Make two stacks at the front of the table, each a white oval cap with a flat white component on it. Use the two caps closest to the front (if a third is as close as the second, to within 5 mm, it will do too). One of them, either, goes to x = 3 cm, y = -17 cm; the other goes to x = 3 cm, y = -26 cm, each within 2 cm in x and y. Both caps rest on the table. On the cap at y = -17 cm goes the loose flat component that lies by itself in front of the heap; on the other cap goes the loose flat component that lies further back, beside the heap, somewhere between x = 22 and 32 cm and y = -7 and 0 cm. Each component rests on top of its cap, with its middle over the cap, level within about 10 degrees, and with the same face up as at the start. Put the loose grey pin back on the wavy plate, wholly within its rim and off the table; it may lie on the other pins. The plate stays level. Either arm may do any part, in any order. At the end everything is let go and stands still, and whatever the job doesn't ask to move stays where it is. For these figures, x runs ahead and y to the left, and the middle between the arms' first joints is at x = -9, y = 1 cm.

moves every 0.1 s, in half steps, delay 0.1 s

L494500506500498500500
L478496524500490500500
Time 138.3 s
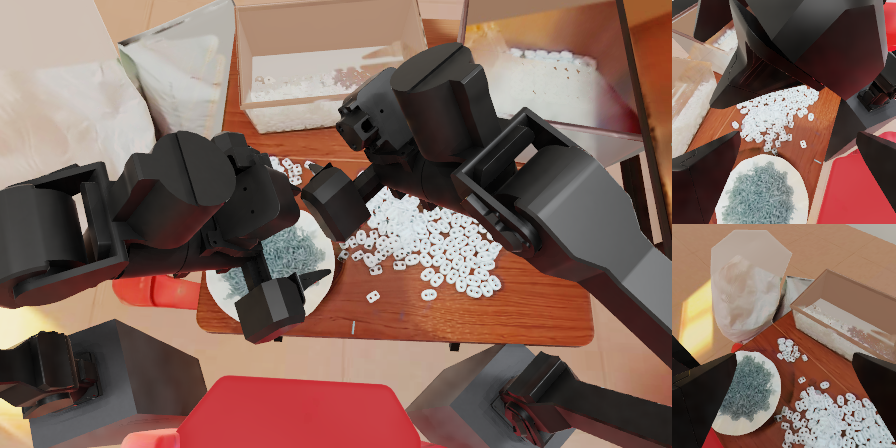C569 R507622323447564555572500569086 L500626299570565528534504406086

L451494549500480500500
L426492566502470499500
L406494575500462500500
L388494577500456500500
L374494570500452500500
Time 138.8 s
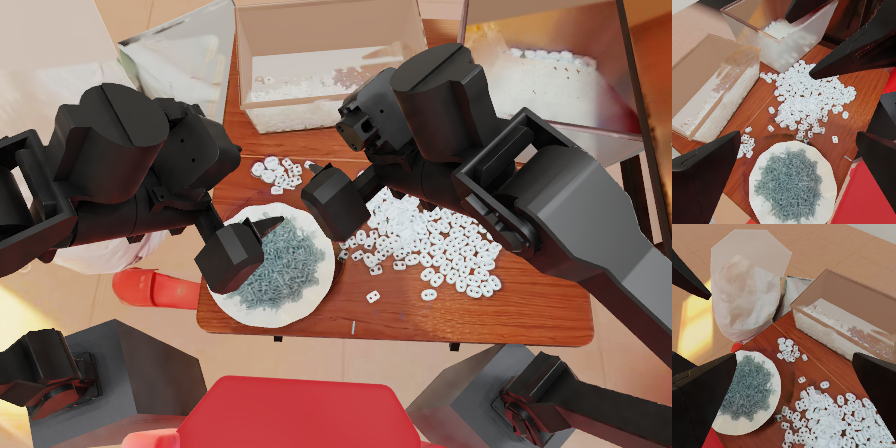C569 R507622323447564555572500569086 L486625311564565541552504414086

L366498559500450500500
L363498544502450499500
L367502529502452499500
L379504514500456500500
L396506502500460500500
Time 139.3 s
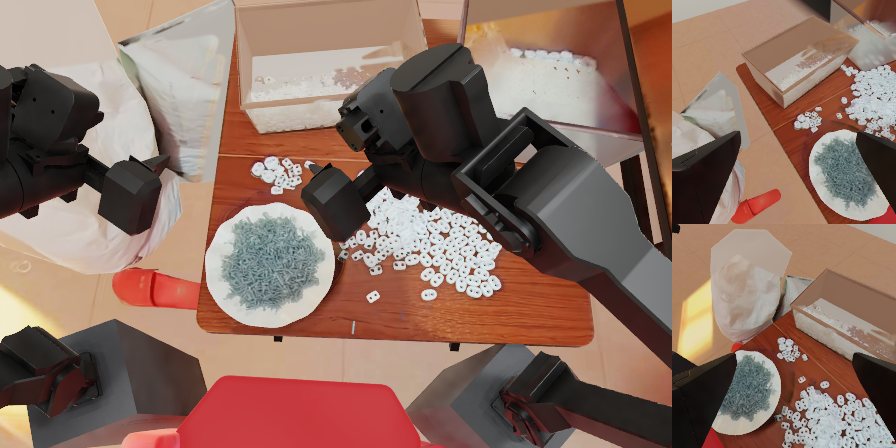C569 R507622323447564555572500569086 L450624325538565566585504448086

L415504495500466500500
L438502491500474500500
L464502493500484500500
L488500496
hold
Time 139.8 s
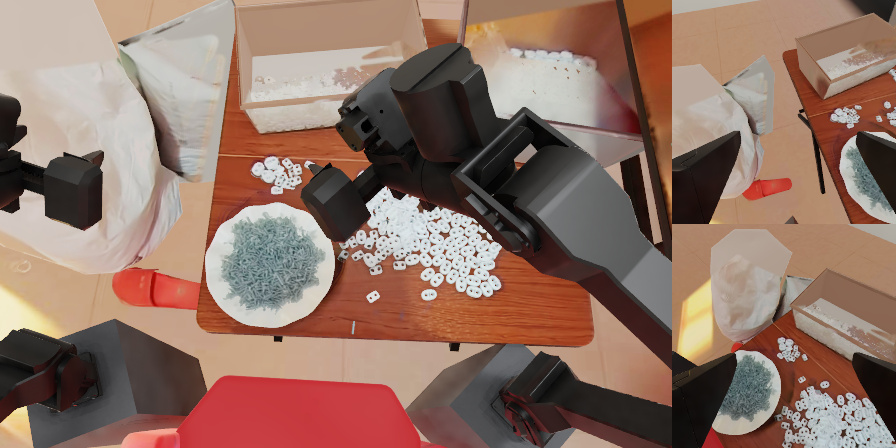C569 R507622323447564555572500569086 L434625324522565573595504468086

hold
hold
hold
R509532499489504495500
R536616486462518482500
R579708459431534465500
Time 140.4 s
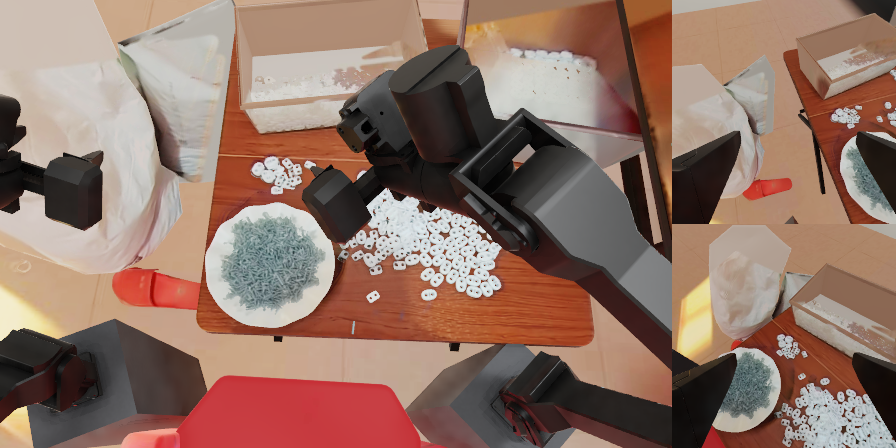C569 R509627323450569553574502567086 L434625324522565573595504468086

R618752421412548451500
R638732386409552447500
R632672378424548452500
R592598407452532467500
R538536460480514485500
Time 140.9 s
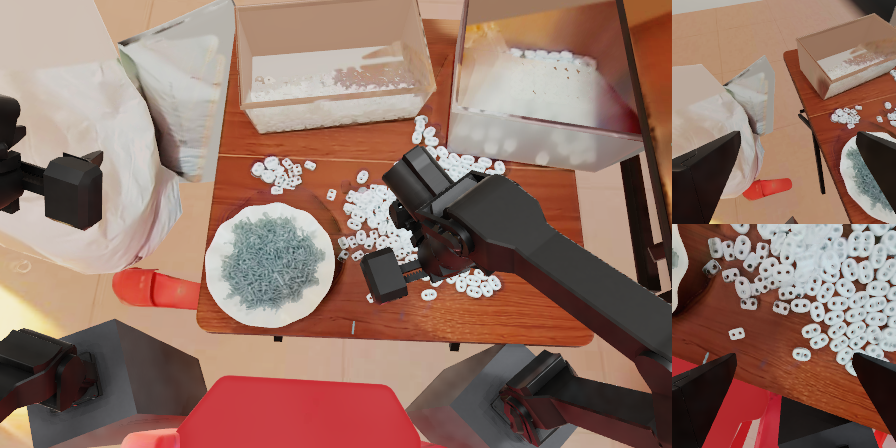C569 R536675303494600507595503533086 L434625324522565573595504468086

R507506493
hold
hold
hold
R498512501500502500460
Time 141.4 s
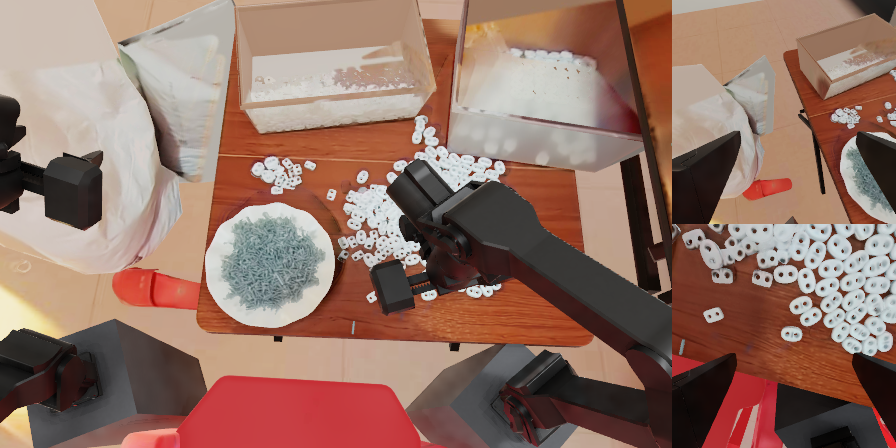C569 R541680297501600499596500527086 L434625324522565573595504468086

R500526500500502500460
R501532502500504500462
R501522502500504500483
R500520500500504500505
R500522500
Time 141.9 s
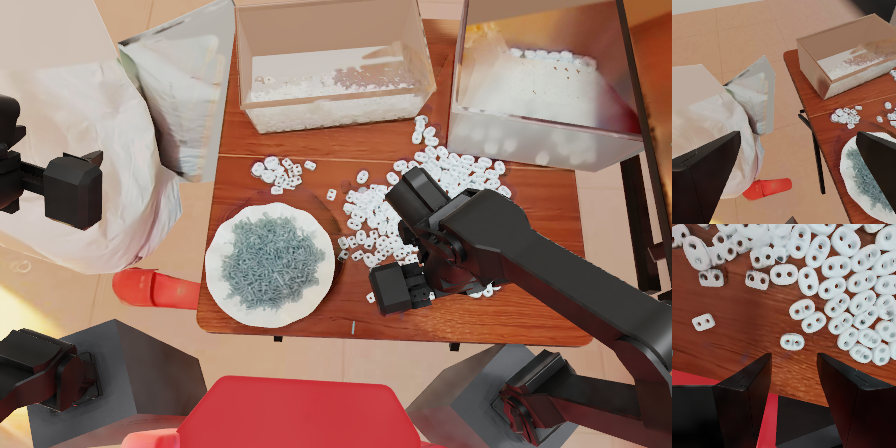C569 R541685298501600499597500525033 L434625324522565573595504468086

R500522500
R500520500502502499500
R500518500
R500514500
R500508500
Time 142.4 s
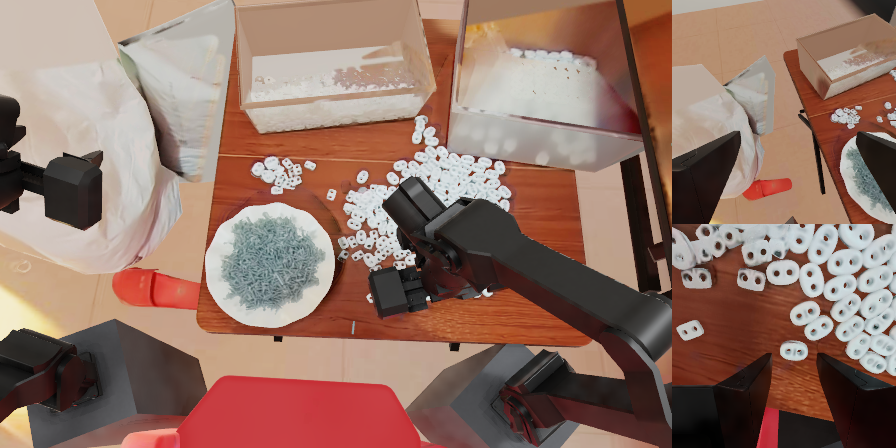C569 R540690298501600500597499523033 L434625324522565573595504468086

R501508502
R501508502
R500508500
R500510500
R502508499
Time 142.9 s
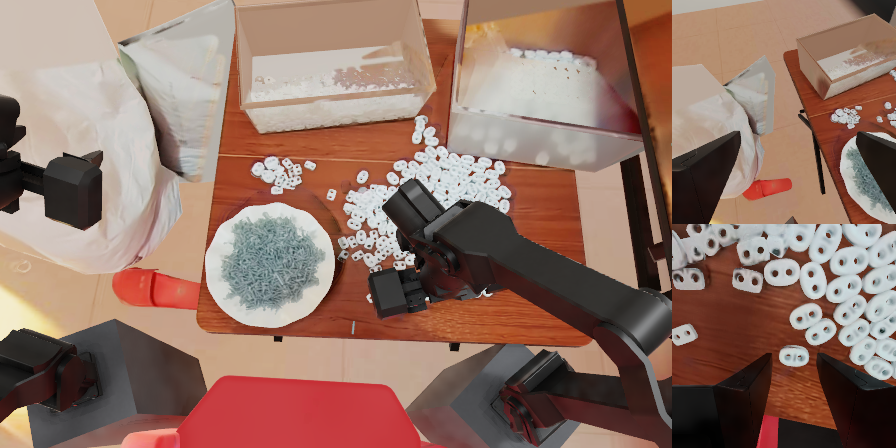C569 R541692298501600500597499523033 L434625324522565573595504468086

R500504500
R500502500
R500502500500502500481
R503502501500502500481
R500496500499500498494
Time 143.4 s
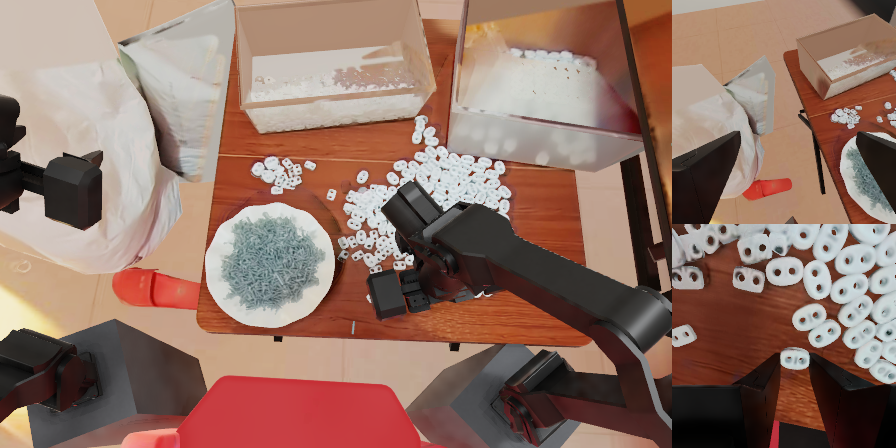C569 R540693297501600500597500523019 L434625324522565573595504468086

hold
hold
hold
R502492499
R500484500
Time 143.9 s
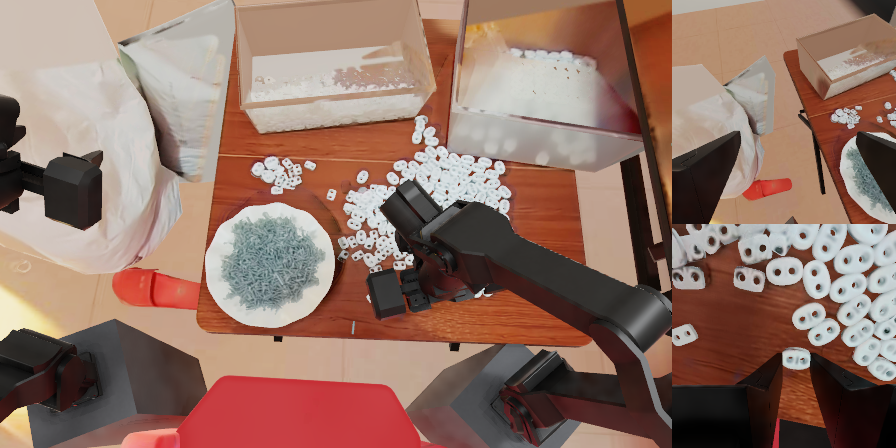C569 R540692298501600499597499523017 L434625324522565573595504468086

R500476500
R500476500
R500484500
R500494500
hold
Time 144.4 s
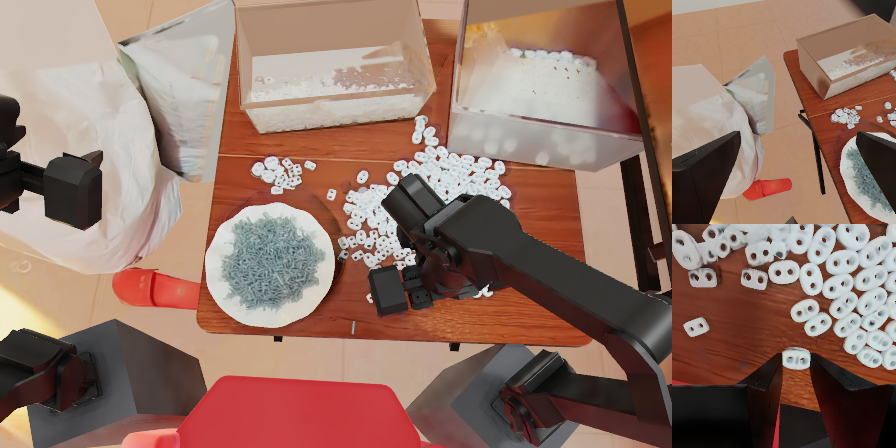C569 R540688297501600499597499523017 L434625324522565573595504468086

hold
R499500488501496502500
R497502478501492502500
R497502471500490500500
R497500481500494500500
R499508484500494500500
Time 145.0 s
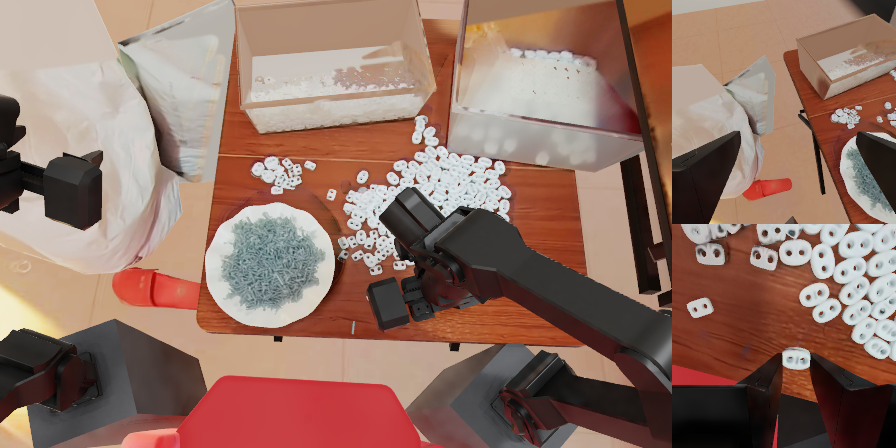C569 R540688294501600500596499528017 L434625324522565573595504469086

R499514484500492500500
R499514484500490500500
R498510487500494500500
R498510494
R499512498
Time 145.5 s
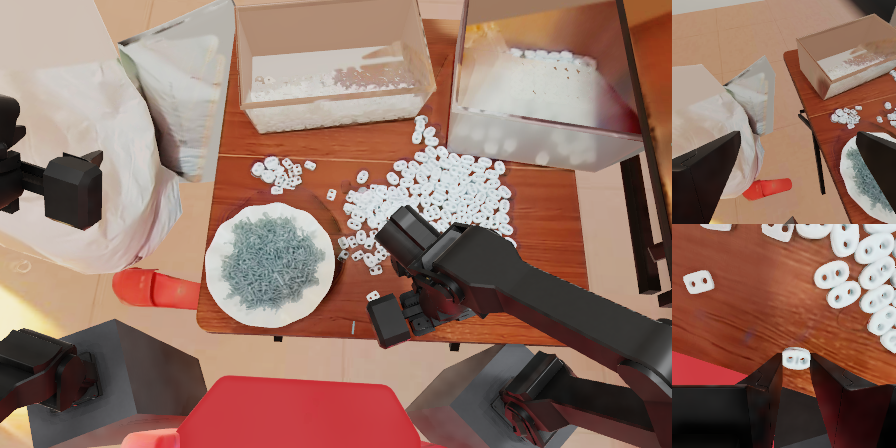C569 R540690290501600500594499533017 L434625324522565573595504469086

R500512500
R500508500
R500504500
hold
R502502499500500500514
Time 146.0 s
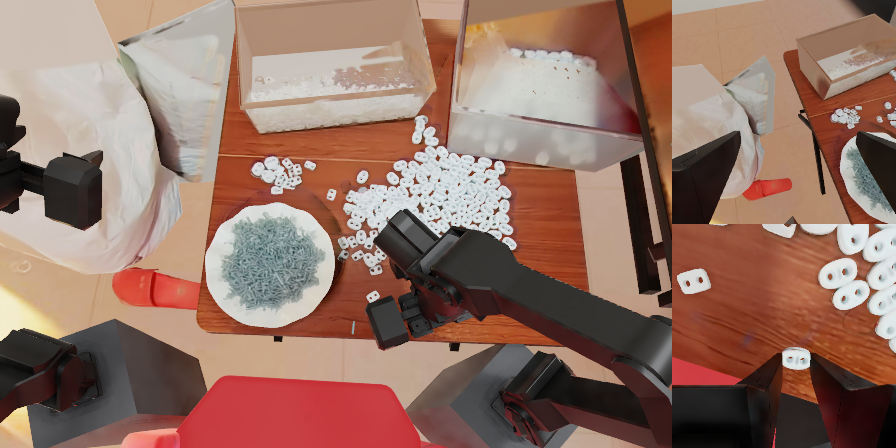C569 R539692290501600500594499533017 L434625324522565573595504469086

R500500500500500500514
R500500500500500500508
hold
hold
hold
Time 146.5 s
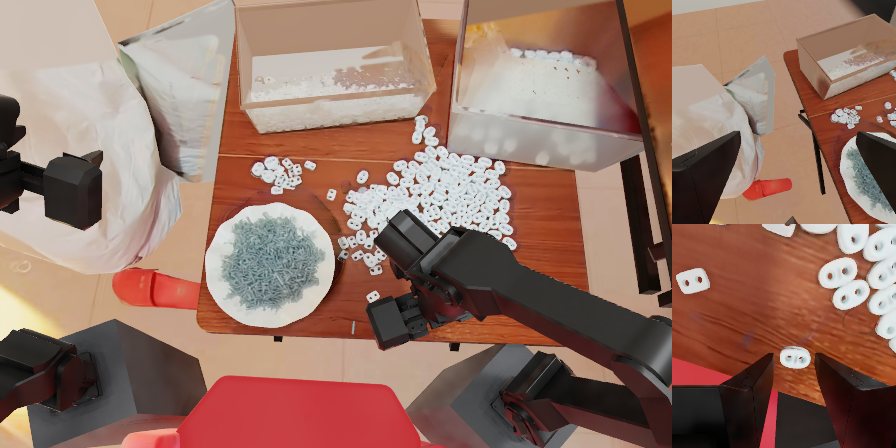C569 R539692290501600500594499533030 L434625324522565573595504469086

hold
R500492500
R500484500
R500476500
R500472500
R500470500
R500482500
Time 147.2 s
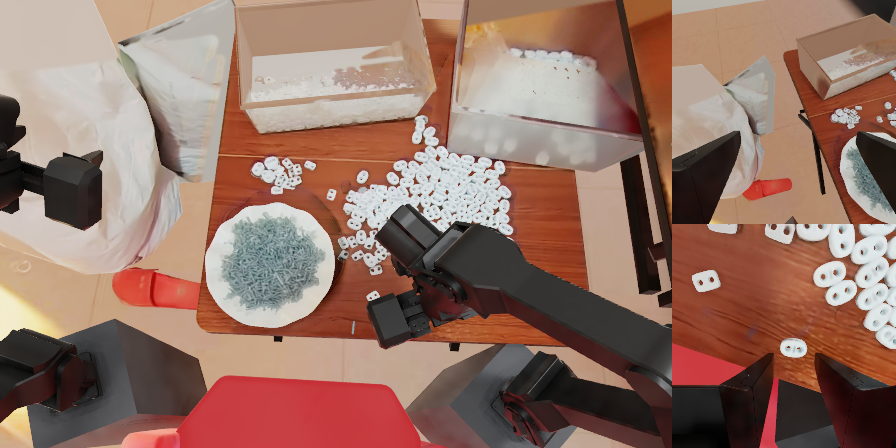C569 R540687290501600500594499533030 L434625324522565573595504469086

R500494500
hold
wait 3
R508498504500506500500
R526496514500528500500
R550494524500552500500
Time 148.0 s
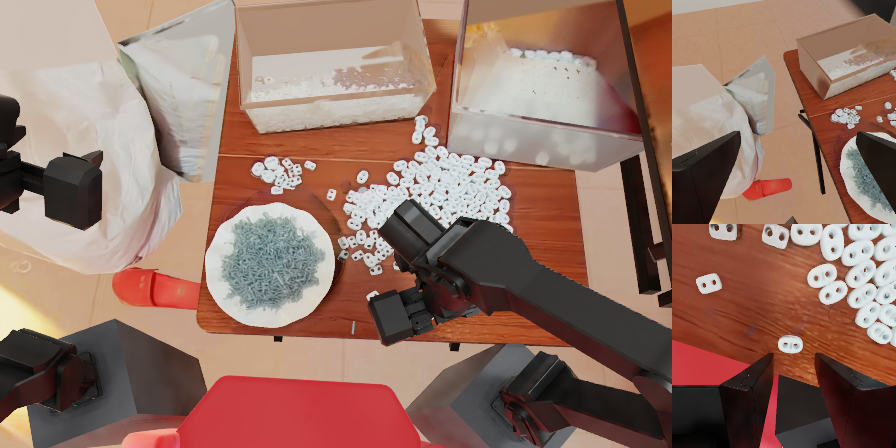C569 R541686291501600500596499529030 L434625324522565573595504469086

R567494525500570500500
R570494523500572500500
R562496514499564498500
R541496507500542500500
R517498501500516500500
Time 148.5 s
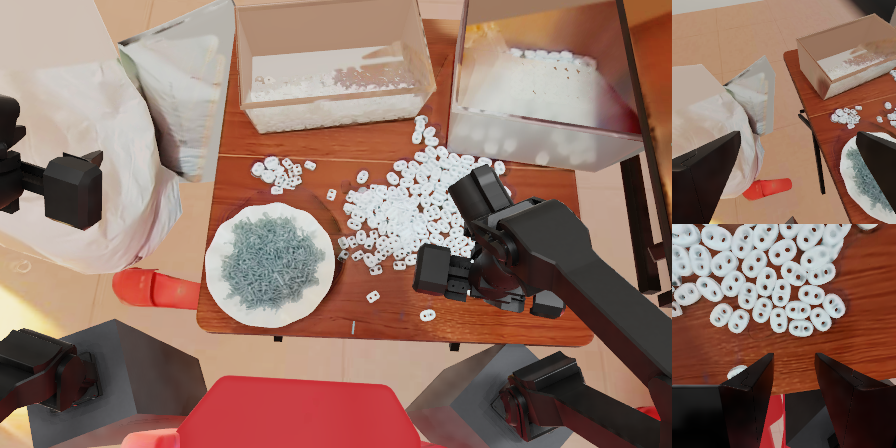C569 R556684296501600500597499476030 L434625324522565573595504469086

R504500499
hold
hold
hold
R499512498500502500500
R499524498498504501500
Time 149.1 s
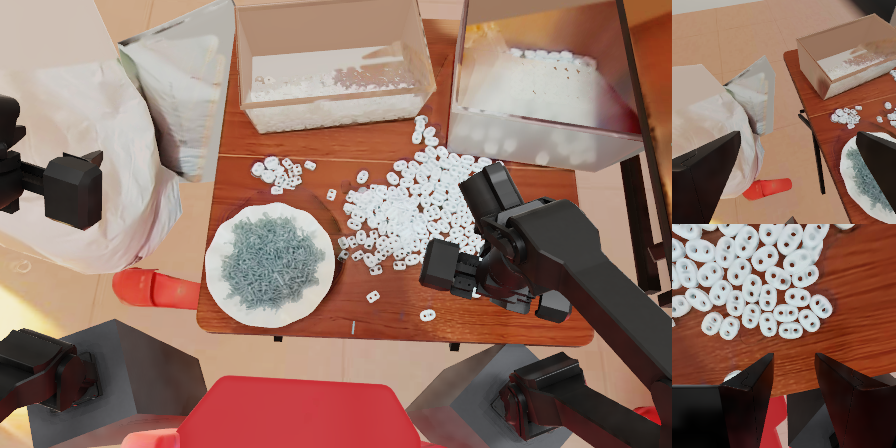C569 R557684296501600500596499472030 L434625324522565573595504469086

R500526500
R500524500498504501500
R498518501
R498516501
R500514500
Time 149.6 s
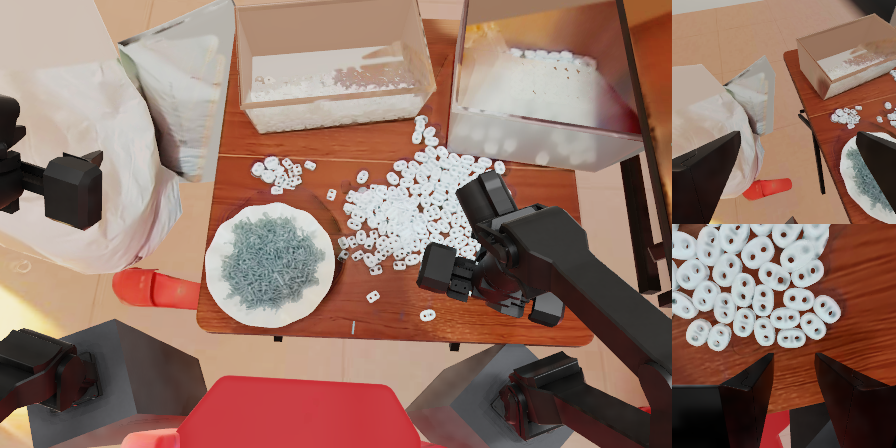C569 R557690296501600499595499469030 L434625324522565573595504469086

R500512500
R500510500
R501508502
R503504505
R503502508
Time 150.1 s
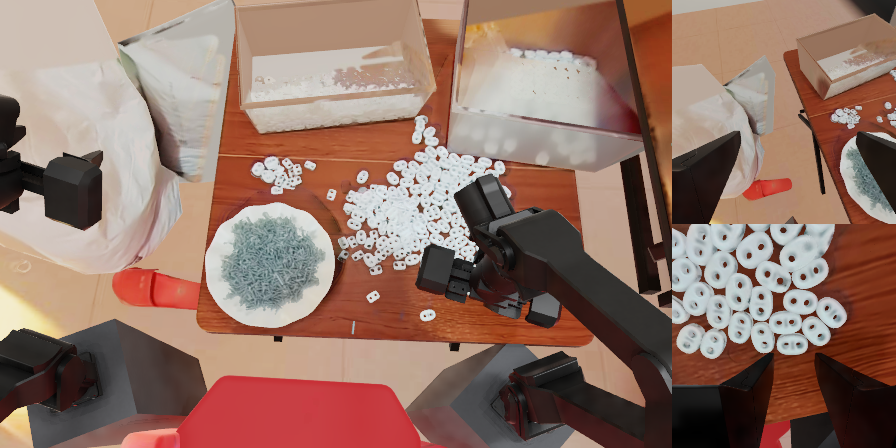C569 R557692297501600499595499469030 L434625324522565573595504469086

R501500509
hold
R500502500
R500502500500500500484
R500502500500500500484
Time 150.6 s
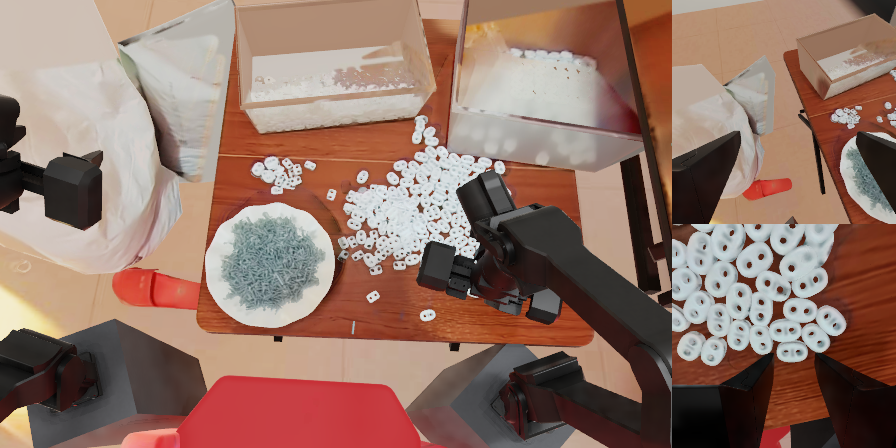C569 R557692298501600499595499469025 L434625324522565573595504469086

R500500500500500500494
hold
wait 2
R500492500500500500507
R500482500
R501476502
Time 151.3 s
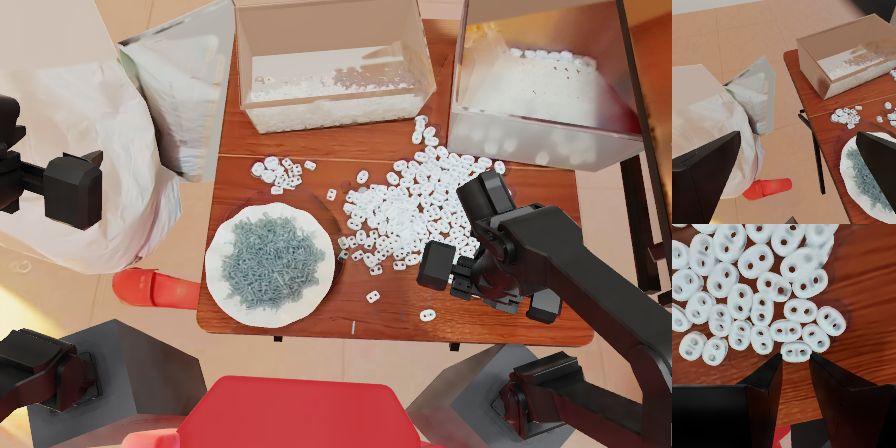C569 R557692298501600499595499469018 L434625324522565573595504469086

R500476500
R498486501
R500496500
hold
hold
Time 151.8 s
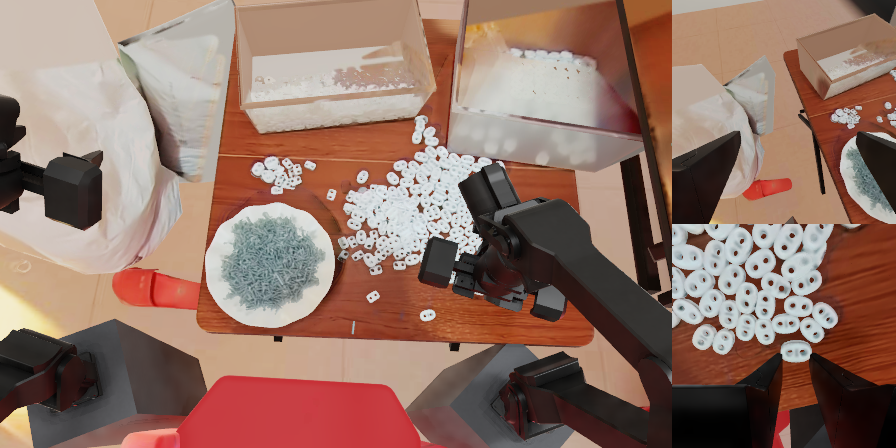C569 R557688298501600499595499469018 L434625324522565573595504469086

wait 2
R505500489
R509500477500504500500
R510500472
R511500473500504500500
R509506477
R507510478500504500500
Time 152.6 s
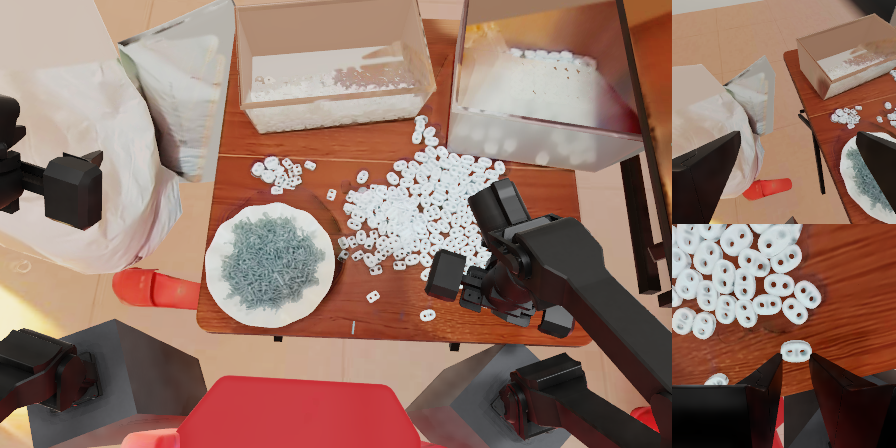C569 R560688292501600499594499467018 L434625324522565573595504469086

R507512481
R506510484500504500500
R505506489
R502506496
R500510500
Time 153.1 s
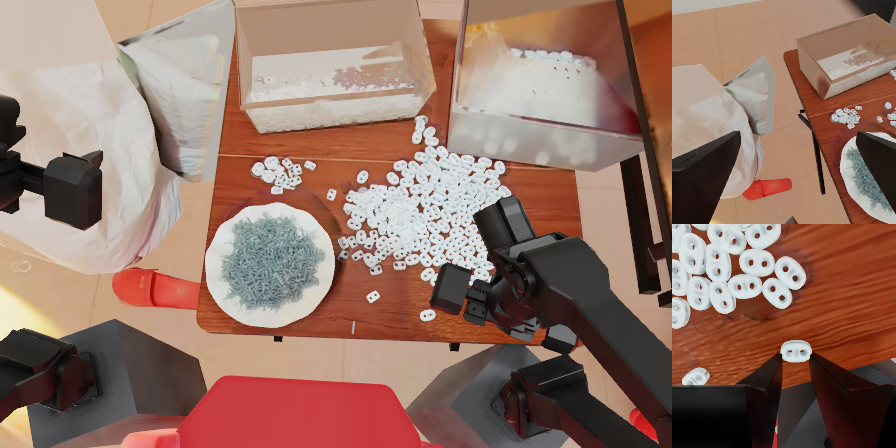C569 R561690289501600499593499465018 L434625324522565573595504469086

R500510500
R500508500
R500504500
hold
R500500500500500500514
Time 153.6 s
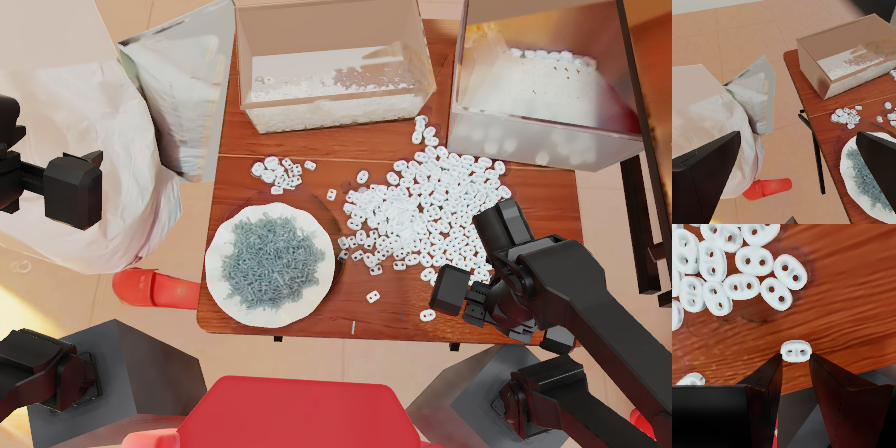C569 R561692289501600499593499464018 L434625324522565573595504469086

R500502500499500498513
R500500500500500500507
hold
hold
hold
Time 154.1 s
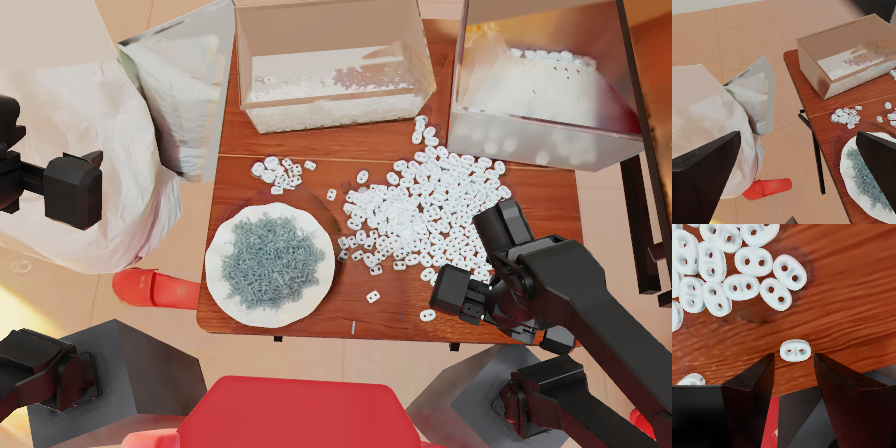C569 R561692289501600499593499464029 L434625324522565573595504469086

hold
R500492500
R500484500
R498476501
R501472502
R500470500
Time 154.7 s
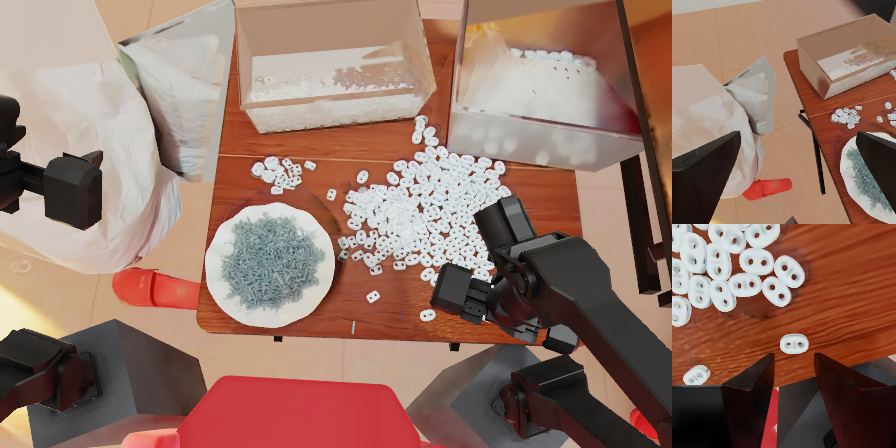C569 R561689288501600499593499464029 L434625324522565573595504469086

R500480500
R500492500
hold
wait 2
R494498506500494500500
R476492518500478500500
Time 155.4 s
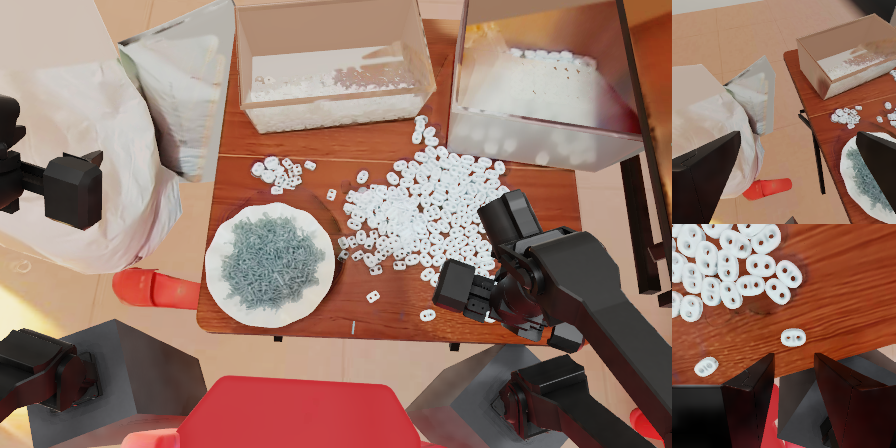C569 R561686289501600499594499465029 L434625324522565573595504469086

R448484534500456500500
R422482545500438500500
R399486543500428500500
R381490534500424500500
R374498520500426500500
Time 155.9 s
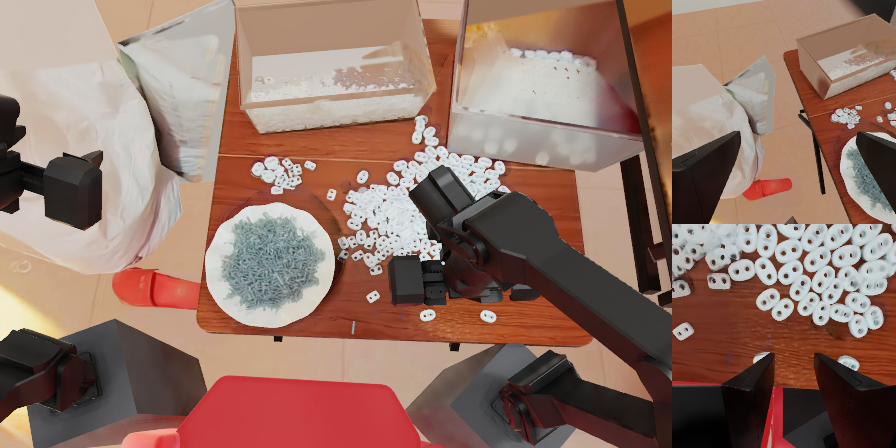C569 R543683297501600499599499511029 L434625324522565573595504469086

R379506506500432500500
R401510496500446500500
R437508492500466500500
R475502495500486500500
R494500499
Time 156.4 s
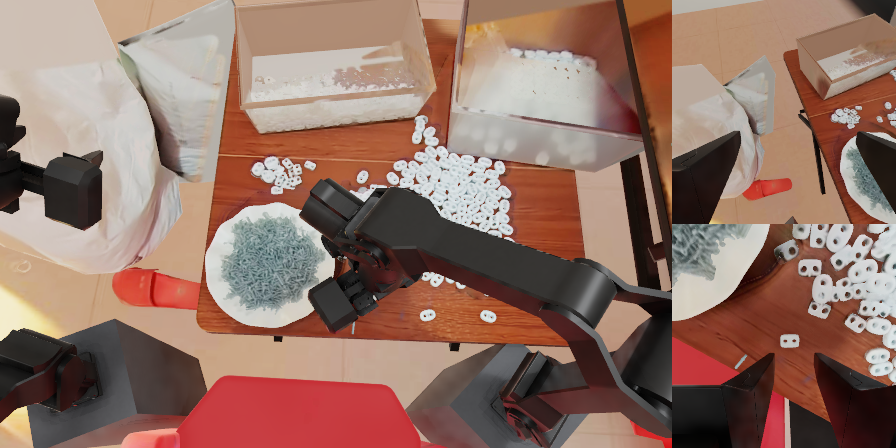C569 R520684298502600500584499554029 L434625324522565573595504469086

hold
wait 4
R500512500
R500524500
R502530499
R500526500
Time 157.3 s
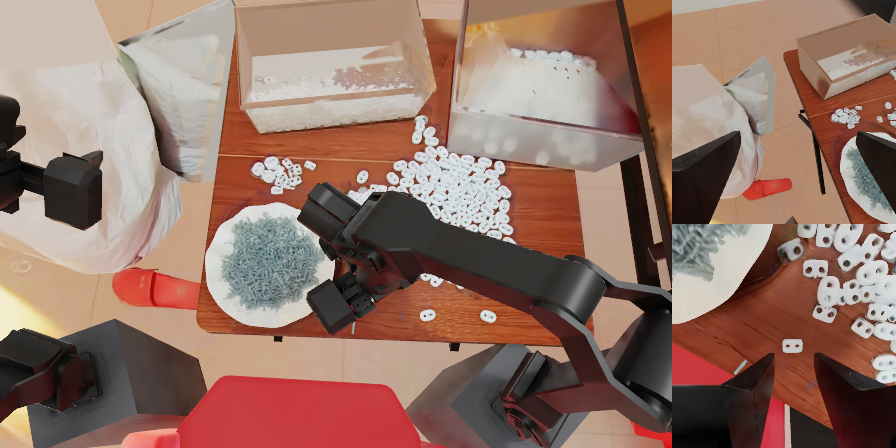C569 R520687298502600500584499554029 L434625324522565573595504469086

R500520500
R500516500
R500514500
R502514499
R502512499
